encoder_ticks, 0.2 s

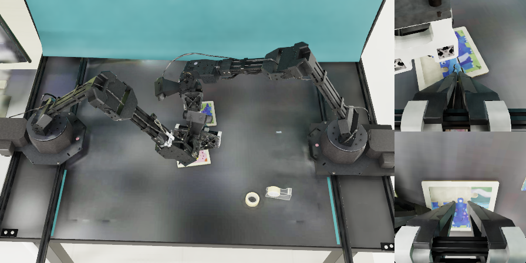R joints -16 38 -14 0 68 -23, 138 16 27, 0 -2 -100, 99 13 0, 14. L joints -13 46 4 -107 -72 42, 86 -17 16, 89 -19 -42, -19 -98 3, 0. Camera -773 -23 1254, 56 1 -83, 3 -100 0
1862,2482,1884,2044,2817,1788,14,1904,2569,2090,828,1234,2521,0

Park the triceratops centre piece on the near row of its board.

1862,2486,1886,2045,2812,1791,13,1902,2575,2101,814,1245,2526,0
